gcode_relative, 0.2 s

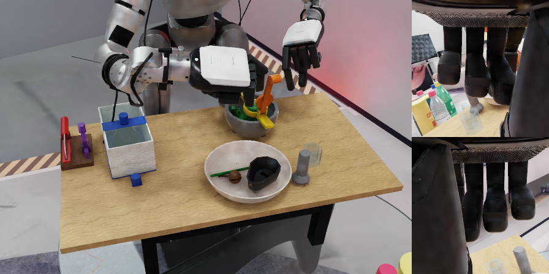R 214 15 373, -38 42 -82, 27 90 34, 45, tips 6 84 207, -10 179 199, -14 78 131, -32 79 122, -51 87 115. L 78 216 279, 17 -25 -95, -57 77 -30, 47, tips -54 -85 193, -71 -182 185, -50 -79 119, -66 -78 108, -83 -83 96. Camera 949 -281 874, -76 22 -62, 28 96 0

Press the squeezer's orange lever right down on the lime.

T1 G91 G1 X-0.8 Y21.4 Z6.5 A-3.8 B-1.2 C4.4 S56.2
T2 G91 G1 X0.0 Y3.4 Z-0.7 A-0.3 B0.2 C0.5 S54.4
